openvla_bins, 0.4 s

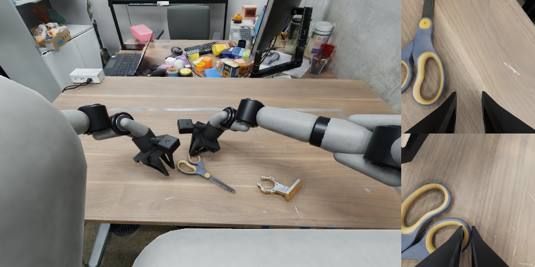R -27 62 661, -58 65 49, -22 -70 67, 9. L -95 106 586, 50 78 38, -52 62 -59, 26. Base. Camera 535, 0 -70 -72

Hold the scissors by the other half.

127 127 128 128 127 128 0 136 126 136 128 126 128 72 128 128 128
